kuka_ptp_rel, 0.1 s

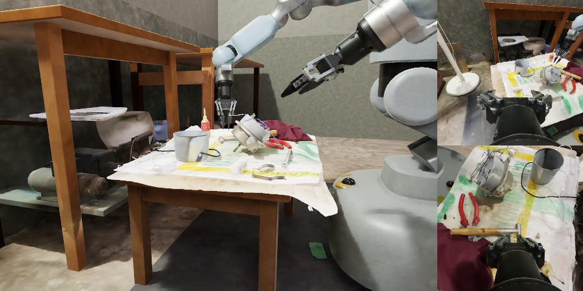R joints 27 71 -104 44 47 16 -56, 575 -148 55, -13 32 -94, 93 37 0, 18. L joints 109 -79 -71 -135 -16 33 42, 291 324 204, 77 -23 -59, -27 -96 3, 104. Camera 237 983 230, 31 -93 -20, -95 -31 -1

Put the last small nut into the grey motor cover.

R: PTP_REL {A1 -0.28, A2 -0.11, A3 0.31, A4 -0.35, A5 -0.25, A6 0.31, A7 -0.16}
R: GRIP(17.4)
